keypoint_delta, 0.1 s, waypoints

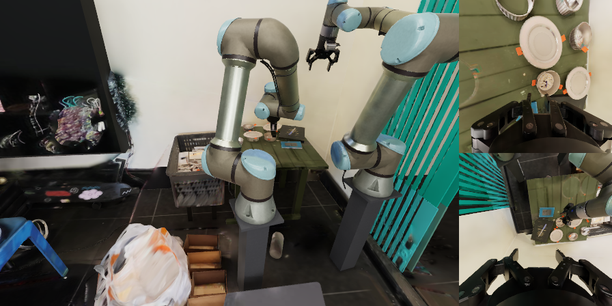R 459 182 1206, 2 95 31, -100 0 8, 88. L 266 536 1200, 19 93 32, 17 -35 92, 34. Camera 603, 0 49 87, 100 0 0

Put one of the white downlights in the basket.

R500500500500500500500500500 L443485478514469535508491538
